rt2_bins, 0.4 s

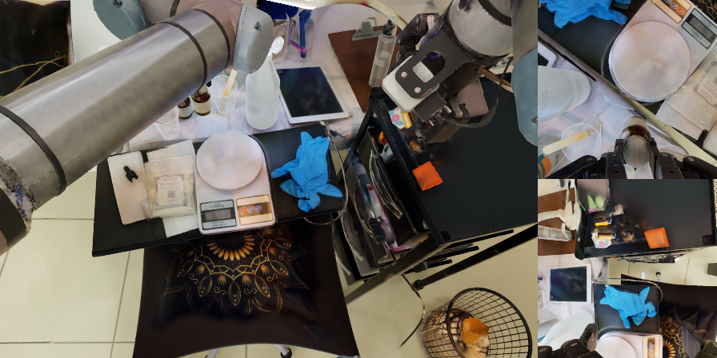R 401 -237 360, 25 5 -97, -97 -7 -25, 87. L 625 69 185, 6 5 -100, -67 74 -1, 28. Camera 73 -1 752, 49 -8 -87, -9 -100 4

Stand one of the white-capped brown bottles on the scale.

0 128 128 128 128 128 128 0 71 91 114 128 124 101 203
